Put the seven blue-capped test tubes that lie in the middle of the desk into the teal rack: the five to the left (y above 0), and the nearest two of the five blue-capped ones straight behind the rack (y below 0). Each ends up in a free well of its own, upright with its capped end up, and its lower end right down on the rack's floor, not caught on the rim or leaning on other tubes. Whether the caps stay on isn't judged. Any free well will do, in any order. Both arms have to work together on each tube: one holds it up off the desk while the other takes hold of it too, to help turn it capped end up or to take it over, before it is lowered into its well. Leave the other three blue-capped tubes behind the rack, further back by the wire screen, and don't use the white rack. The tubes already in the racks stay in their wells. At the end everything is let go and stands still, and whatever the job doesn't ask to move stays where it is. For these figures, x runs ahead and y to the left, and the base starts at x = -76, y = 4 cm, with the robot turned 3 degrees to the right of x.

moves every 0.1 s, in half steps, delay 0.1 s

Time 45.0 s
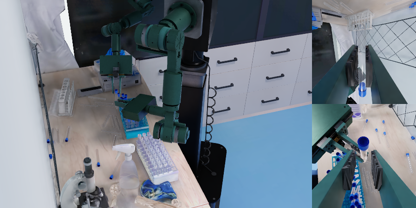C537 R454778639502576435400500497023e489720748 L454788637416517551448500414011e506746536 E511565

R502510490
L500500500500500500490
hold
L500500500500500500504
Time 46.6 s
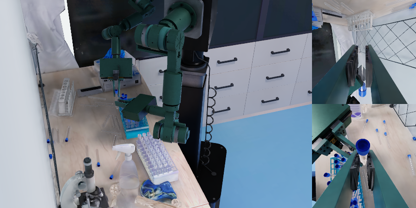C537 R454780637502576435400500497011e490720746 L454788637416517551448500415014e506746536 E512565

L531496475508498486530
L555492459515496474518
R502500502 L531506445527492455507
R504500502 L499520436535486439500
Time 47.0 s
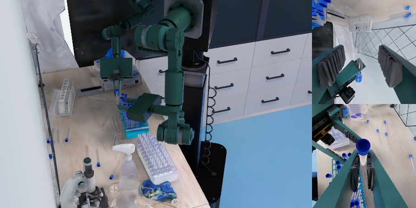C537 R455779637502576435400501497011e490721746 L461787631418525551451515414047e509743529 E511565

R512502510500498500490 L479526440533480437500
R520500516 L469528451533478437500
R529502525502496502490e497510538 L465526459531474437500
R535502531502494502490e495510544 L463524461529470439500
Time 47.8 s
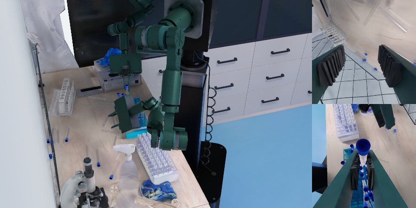C537 R467779647506577436401500490011e490725760 L449798611444571542532566431047e502732511 E512565

R553506547502488502490 L467526465515452444500
R553508545502488500490 L467526465511450446500
R539532535502490500490 L467528467509448448500
R524556524500492500490 L467532467507446450500
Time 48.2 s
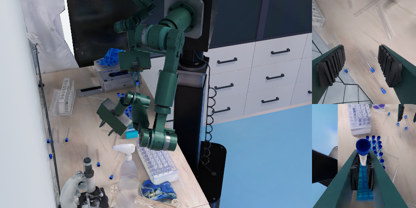C537 R479781656511577438402499481011e492729769 L442804603464587533577548458047e493733512 E512565

R514560512500494500490e528524501 L467538467501444452500
R504554502 L467542469497442452500
R502542500 L474548477495444458500
R502532500 L478554482493448464500
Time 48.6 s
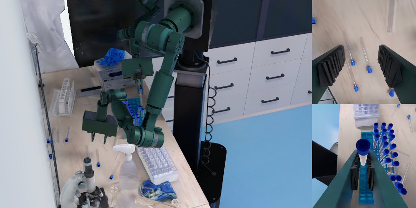C537 R481793659514578439403499477011e497733770 L435813595486597521599515498047e483736519 E512565

R502522500 L488544492496468478500
R500514498 L496532500498486490500
R500506498 L500518500500494496500
L502504500
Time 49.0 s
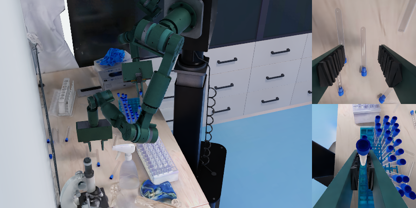C537 R481798659513578439403499477011e499734770 L432822592496599516598501518047e479739527 E512565

hold
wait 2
R500500500500498500504
hold
R500500500500500500490
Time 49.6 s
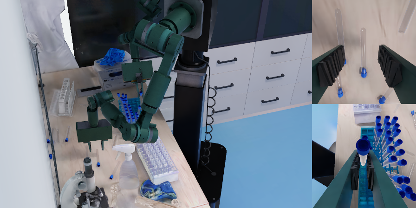C537 R482798659514578439403499477011e499734770 L432822593496599516598501518047e479739527 E512565

hold
R500500500500500500504
hold
R500500500500500500490
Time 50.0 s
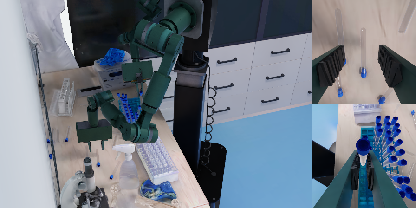C537 R482798659514578439403499477011e499734769 L432822593496599516598501518047e479739527 E512565

hold
hold
R500504500 L500504502500500500477
R498508500 L500508502500500500477
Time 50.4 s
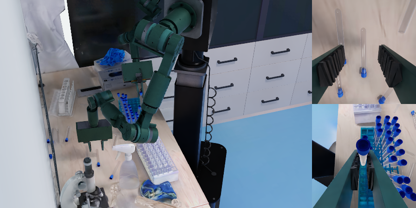C537 R481798659514578439403499477011e499734769 L432822593496599516598501519043e479739527 E512565

R498520500 L500516500500500498486
R498528500500500502490 L502524502
R500540500 L502530502
R502550500 L502534502
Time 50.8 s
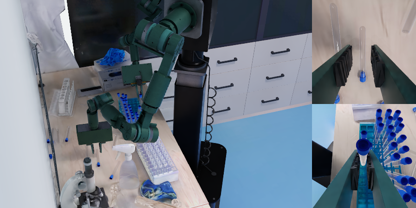C537 R481803659513578439403498477011e500735768 L433827593497599516598500520026e480740528 E512565

R502544500 L502528500
R500536498 L500520500
R500522498 L500514500
R502512498 L500508500
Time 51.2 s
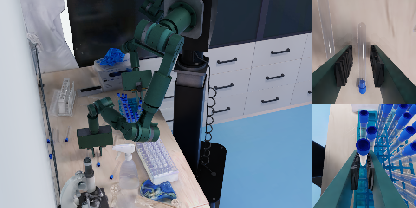C537 R481812659513578439403498477011e503737766 L433832593497599517598500520025e480741530 E512565

R500506500
hold
hold
hold
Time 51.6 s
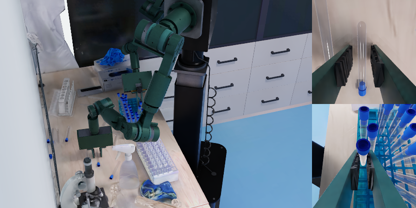C537 R481813659513578439403498477011e503737765 L433833593497599516598500520025e481741530 E512565

R500500500500500500514 L500500500500498500481
R500500500500500500512 L500500500500498500481
R500500500500500500507 L500500500500500500490
hold
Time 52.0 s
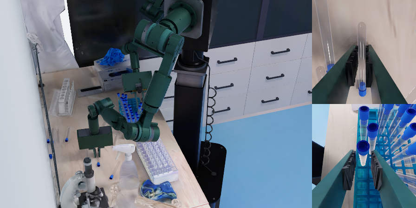C537 R481813659513578439403498477023e503737765 L433833593497599516598500520011e481741530 E512565

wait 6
R500498502 L502484500
R498494506 L502470502
R496488514 L500446506504522514490
R495484524 L500426512507542528490
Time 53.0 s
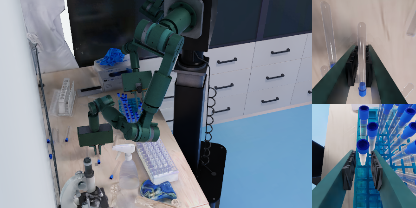C537 R481812660513578439403498477023e503737766 L433828595495598518599502516011e481740528 E512565

R495466524 L504432516505552536504
R496452520 L506440522505556540500
R494446510 L511448526501556542490
R492440500500502500500 L511452528497554544490
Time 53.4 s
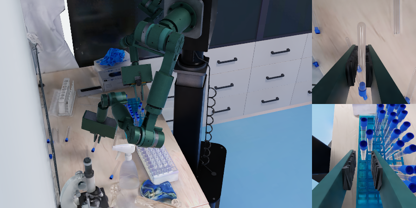C537 R480804664513578438403499477023e501735772 L433813599477593527593529478011e485735518 E512565

R484442490500506500500 L513458532495552546504
R476448483500508500500 L515464534493552548500
R467454475498508500500 L519468536491550550490
R461460471498506500500 L521470538487546552490
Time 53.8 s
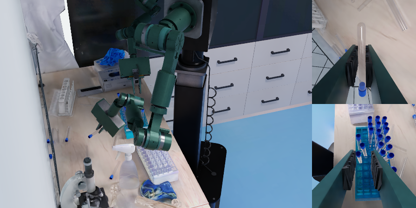C537 R476792661511577438402499482023e497732772 L436804606457583537560556443011e491733513 E512565

R459462469500508500500 L523472539483544554504
R459462467500510500500e487486462 L523474539483542554500
R459464467500508500500e489486460 L525476539481538556490
R461464467500508500500 L525476541477534559490
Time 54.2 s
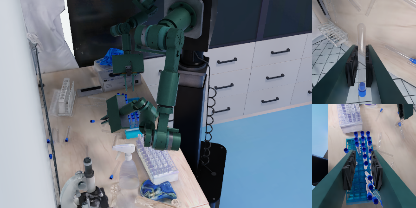C537 R467784654507577437401499488023e493729765 L440798615439566544512563423011e498734514 E512565

R461464467498508500500 L525474545475532561504
R461464467498506500500 L525476545475528561500
R465468471500506500500 L529476547471524561490
R471472477500506500500 L531476549469520561490
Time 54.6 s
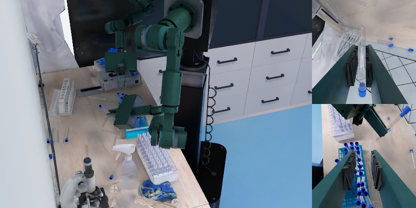C537 R459777647504577436400499493023e489724758 L446793624425544549468541415011e504739520 E512565

R478480483 L529478549473514557504
R482484484 L529478549475510553500
R488488490500502500500 L523482537483506536490
R492490494 L515488524490504520490
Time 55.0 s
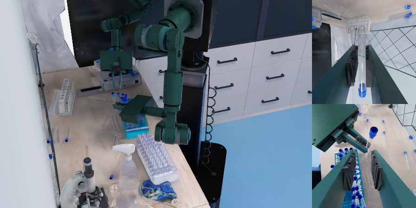C537 R454773643502577436400499496023e487721753 L453789634417521551449506414011e507744532 E512565

R496496498 L506494512496502510504
L502498504
L500498500500500500490
hold
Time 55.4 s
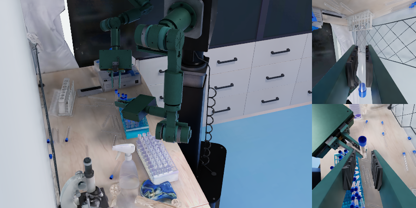C537 R454772643502576436400499496023e487720752 L454788636416517551448499415011e508745535 E512565

L500500500500500500504
hold
R502506494 L500500500500500500490
R502512490
